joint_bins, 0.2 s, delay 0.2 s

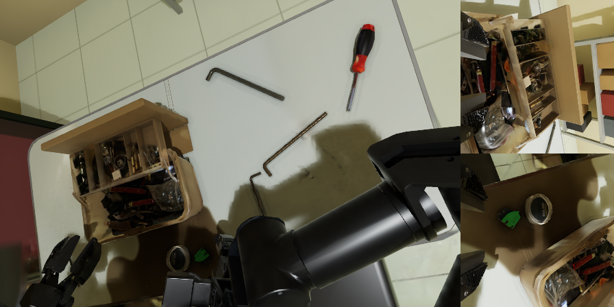R joints 122 -139 -76 -144 -82 39 -54, 162 55 86, 25 57 -79, 92 -40 0, 52. L joints -88 141 -126 -152 55 11 -1, 271 324 195, 78 -24 -57, -29 -96 0, 45. Camera 230 -273 727, 22 34 -92, -23 -89 -38

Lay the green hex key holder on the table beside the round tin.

done
